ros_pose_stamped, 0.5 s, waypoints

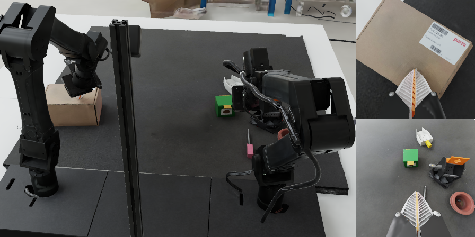R 271 -225 152, 70 10 -71, 14 -99 0, 0. L 348 286 102, 38 35 -86, 65 -76 -2, 0. Camera -727 -118 813, 81 7 -59, 8 -100 0
right_pose: {position: {x: 0.2708, y: -0.2255, z: 0.1525}, orientation: {x: -0.921, y: -0.067, z: -0.383, w: 0.028}}
right_gripper: {position: 0.0000}
left_pose: {position: {x: 0.3479, y: 0.2859, z: 0.1019}, orientation: {x: -0.904, y: -0.331, z: -0.249, w: 0.101}}
left_gripper: {position: 0.0000}

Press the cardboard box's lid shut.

right_pose: {position: {x: 0.2708, y: -0.2255, z: 0.1524}, orientation: {x: -0.921, y: -0.066, z: -0.383, w: 0.028}}
left_pose: {position: {x: 0.3462, y: 0.2839, z: 0.1040}, orientation: {x: -0.910, y: -0.320, z: -0.247, w: 0.092}}
